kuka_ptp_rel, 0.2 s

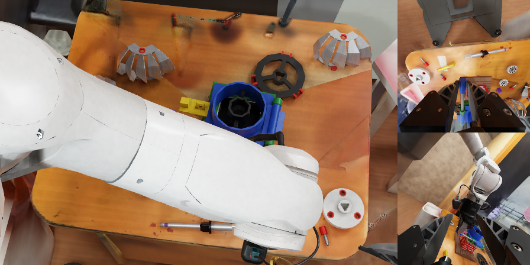R joints -34 -17 -46 -92 -43 -50 -75, 204 -189 215, 37 93 8, 69 -33 64, 51. L joints 3 -91 38 -94 24 5 -56, 330 -78 109, 28 -1 -96, 25 97 6, 14. Camera 95 19 924, 39 -1 -92, -2 -100 0

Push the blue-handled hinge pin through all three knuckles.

R: GRIP(51.0)
L: PTP_REL {A1 0.04, A2 -0.51, A3 -0.21, A4 1.34, A5 -0.54, A6 -1.19, A7 -0.17}
L: GRIP(0.0)
